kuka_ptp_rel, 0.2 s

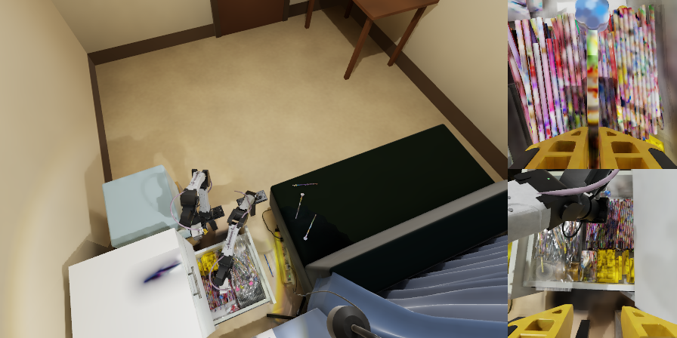R joints -26 63 95 -90 -15 -22, 199 -210 526, 57 1 -82, 1 -100 -1, 31. L joints -40 139 108 -31 6 -33, 432 -216 195, 30 -37 -88, -20 -93 32, 5. Camera 609 -64 1914, -43 17 -89, 36 93 0

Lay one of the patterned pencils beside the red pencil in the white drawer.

R: GRIP(30.8)
L: PTP_REL {A1 -1.62, A2 4.58, A3 3.94, A4 1.62, A5 -2.01, A6 -2.83}
L: GRIP(0.0)
